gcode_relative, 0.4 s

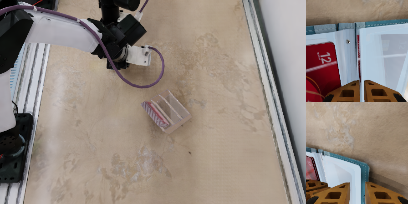R 299 1 22, 5 51 -86, -11 -85 -51, 14. L 265 68 17, -3 -29 -96, -9 -95 29, 0. Camera 382 -537 753, 2 44 -90, 100 -3 1

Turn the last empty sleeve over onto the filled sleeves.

T1 G91 G1 X-4.9 Y4.9 Z-0.1 A0.1 B0.1 C1.3 S13.1
